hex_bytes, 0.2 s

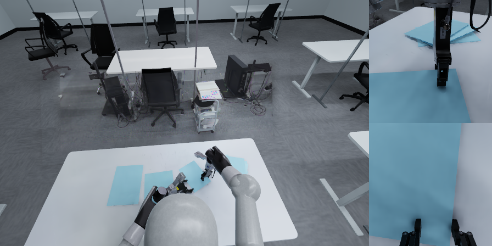R 135 1164 583, -11 99 -7, 83 13 55, 45. L 9 1169 527, 70 53 47, 56 0 -83, 69. Camera 1183, -1 71 70, 100 2 0

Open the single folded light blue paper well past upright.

7FF8007F58008008005BA8037FC805800800800000
